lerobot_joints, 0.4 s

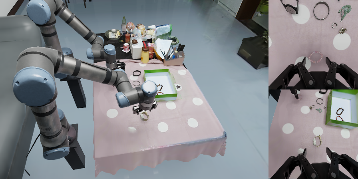R joints -80 -99 -116 -52 106 -87, 502 -276 118, 1 28 -96, 99 11 4, 76. L joints -99 -93 -137 -40 90 -11, 344 108 26, 0 0 -100, 2 -100 0, 78. Camera 337 -904 996, 12 68 -72, 99 -17 0
{"right_j1.pos": -80.5, "right_j2.pos": -98.5, "right_j3.pos": -116.2, "right_j4.pos": -52.3, "right_j5.pos": 105.7, "right_j6.pos": -86.8, "right_grip.pos": 87, "left_j1.pos": -99.4, "left_j2.pos": -93.0, "left_j3.pos": -137.5, "left_j4.pos": -39.6, "left_j5.pos": 89.9, "left_j6.pos": -10.6, "left_grip.pos": 89}

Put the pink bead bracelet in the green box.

{"right_j1.pos": -80.5, "right_j2.pos": -98.5, "right_j3.pos": -116.2, "right_j4.pos": -52.3, "right_j5.pos": 105.7, "right_j6.pos": -86.8, "right_grip.pos": 87, "left_j1.pos": -99.4, "left_j2.pos": -93.9, "left_j3.pos": -137.8, "left_j4.pos": -38.4, "left_j5.pos": 89.9, "left_j6.pos": -10.1, "left_grip.pos": 88}
